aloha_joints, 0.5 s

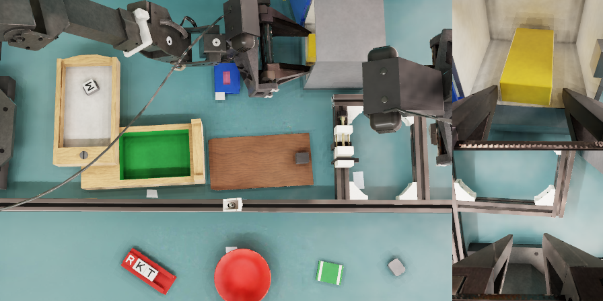R joints 0 -25 34 0 80 1, -2 -241 193, 1 0 -100, 100 0 1, 24. L joints 18 40 20 18 -50 -9, 140 -103 54, 8 -98 -20, -100 -8 -1, 53. Camera -162 14 804, 18 1 -98, 1 -100 -1
[0.316, 0.698, 0.353, 0.308, -0.869, -0.152, 0.78, 0.009, -0.433, 0.597, 0.003, 1.401, 0.012, 0.36]

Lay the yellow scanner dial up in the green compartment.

[0.313, 0.707, 0.321, 0.307, -0.848, -0.168, 0.80, 0.009, -0.433, 0.597, 0.003, 1.401, 0.012, 0.37]
